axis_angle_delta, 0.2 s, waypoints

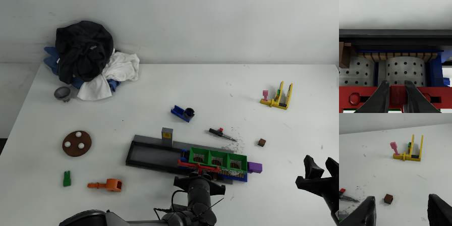R 235 -322 262, 90 -12 -42, -13 -99 0, 40. L 284 -69 63, 74 -14 -65, 19 98 0, 12. Camera 18 25 774, 57 0 -82, 0 -100 0

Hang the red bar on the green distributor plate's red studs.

right position: 0.0 0.0 -0.1; rotation: 0.53 0.05 0.85 0.1; gripper: 4.1
left position: 0.2 -0.2 -0.1; rotation: -0.06 -0.36 0.93 0.7; gripper: 0.1
